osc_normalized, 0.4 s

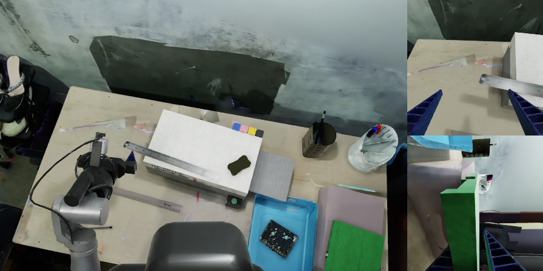R 38 -476 82, 94 -34 -7, 6 -3 100, 32. L 432 229 186, 78 -11 -61, -14 -99 0, 103. Camera 76 -23 1221, 36 -2 -93, -2 -100 2

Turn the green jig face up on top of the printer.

[0.002, -0.001, 0.022, -0.001, -0.002, 0.001, 1.00, 0.000, 0.000, 0.000, 0.000, 0.000, 0.000, -1.00]
